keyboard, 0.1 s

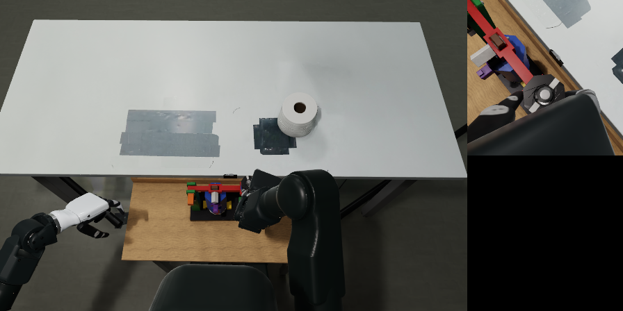R 47 985 388, -38 85 37, 63 -5 77, 44, tips -16 81 195, -9 138 188, -19 101 133, -40 110 125, -61 122 120. L -336 970 263, 68 63 -37, 49 -2 87, 62, tips 62 76 159, 54 169 157, 50 112 118, 72 114 107, 94 120 97. Camera 1145, 0 90 44, 100 0 0

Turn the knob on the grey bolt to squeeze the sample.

R> e4 x20 L> z4
